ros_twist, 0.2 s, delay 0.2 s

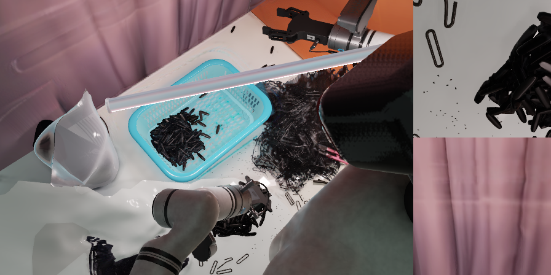R 424 -317 147, 93 26 -26, 27 -96 -2, 62. L 158 -43 18, -9 -58 -81, 99 -16 0, 4. Camera 68 206 789, 33 -28 -90, -66 -76 0

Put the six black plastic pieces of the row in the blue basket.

right_twist: {linear: {x: 0.000, y: 0.000, z: 0.000}, angular: {x: 0.00, y: 0.00, z: 0.00}}
right_gripper: {position: 0.062}
left_twist: {linear: {x: 0.120, y: -0.007, z: 0.172}, angular: {x: -0.01, y: -0.47, z: 0.00}}
left_gripper: {position: 0.000}
